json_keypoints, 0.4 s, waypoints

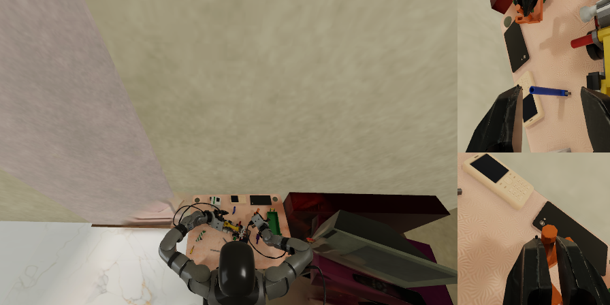R 356 -128 93, 88 27 -38, 44 -78 44, 9. L 311 52 153, 26 -81 -53, -66 25 -71, 39. Camera -55 50 1145, 64 0 -77, 2 -100 2
{"right": {"points": [250.0, -160.9, 138.6, 349.5, -116.7, 86.2, 362.1, -139.4, 99.0]}, "left": {"points": [279.0, 148.8, 216.6, 291.1, 59.5, 132.0, 330.2, 44.5, 174.3]}}

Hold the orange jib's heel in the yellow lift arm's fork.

{"right": {"points": [235.1, -173.2, 138.1, 327.3, -107.5, 96.9, 338.0, -117.0, 110.9]}, "left": {"points": [305.6, 105.6, 240.1, 293.1, 10.0, 162.5, 349.3, 4.4, 183.9]}}
